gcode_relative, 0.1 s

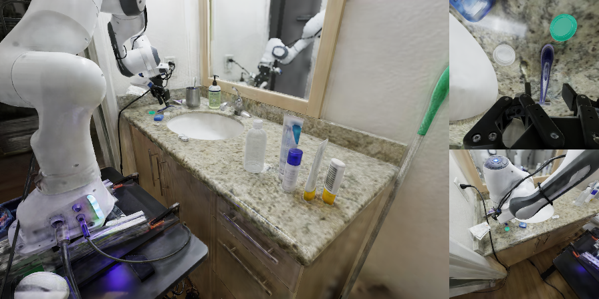R 575 474 41, 31 2 -95, -8 100 -1, 49. Camera -94 -581 380, 66 60 -45, 68 -73 2

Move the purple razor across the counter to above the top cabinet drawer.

G91 G1 X0.0 Y-0.3 Z-2.9 A0.0 B0.0 C0.0 S49.6
